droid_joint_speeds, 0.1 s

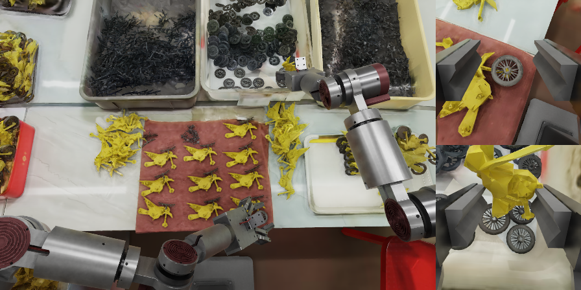R joints -29 82 88 -29 -2 51 10, 758 -270 79, 64 -4 -77, 5 -99 10, 39. L joints 8 103 14 -74 -55 45 -52, 320 -157 67, 22 -55 -81, -93 -37 1, 47. Camera 282 -30 820, 31 -1 -95, -2 -100 0

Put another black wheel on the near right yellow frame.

[0.00, 0.00, 0.00, 0.00, 0.00, 0.00, 0.00, 0.65, -0.03, -0.36, -0.43, 0.22, -0.54, -0.03, -0.06, 0.44]
